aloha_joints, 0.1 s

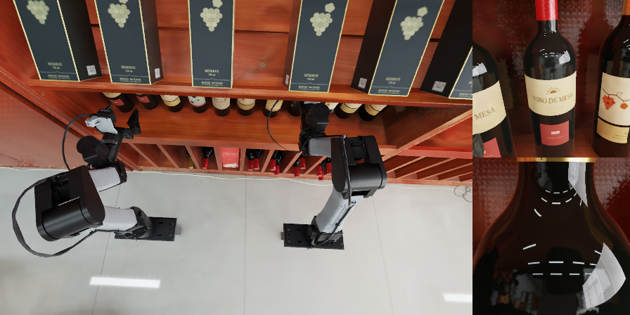R joints 7 114 49 65 7 0, 524 -260 160, 100 0 -1, 0 -100 1, 71. L joints 26 88 19 69 31 0, 373 386 175, 100 -8 0, -8 -100 0, 90. Camera -10 -14 837, 33 0 -94, 5 -100 1
[0.448, 1.536, 0.330, 1.206, 0.533, 0.001, 0.92, 0.115, 1.985, 0.847, 1.129, 0.118, -0.008, 0.72]

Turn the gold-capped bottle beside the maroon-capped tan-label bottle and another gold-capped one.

[0.448, 1.536, 0.330, 1.206, 0.533, 0.001, 0.92, 0.115, 1.986, 0.848, 1.129, 0.116, -0.008, 0.51]
